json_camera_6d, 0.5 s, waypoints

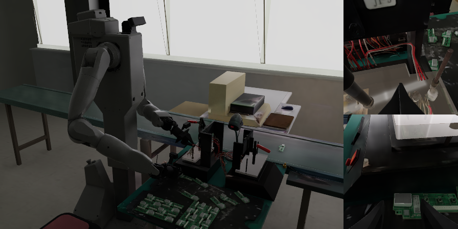R 35 323 1710, 54 17 82, 80 20 -57, 43. L 125 177 1747, 72 58 -37, -63 34 -70, 0. Camera 931, 0 -94 -34
{"right": {"position": [0.035, 0.323, 1.710], "rotation": [0.263, -0.964, 0.024, 0.799, 0.204, -0.566], "gripper": 0.043}, "left": {"position": [0.125, 0.177, 1.747], "rotation": [0.281, -0.742, -0.609, -0.631, 0.335, -0.699], "gripper": 0.000}}

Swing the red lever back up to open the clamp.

{"right": {"position": [0.035, 0.323, 1.710], "rotation": [0.262, -0.965, 0.025, 0.799, 0.202, -0.566], "gripper": 0.044}, "left": {"position": [0.098, 0.103, 1.778], "rotation": [0.041, -0.915, -0.402, -0.674, 0.272, -0.687], "gripper": 0.000}}
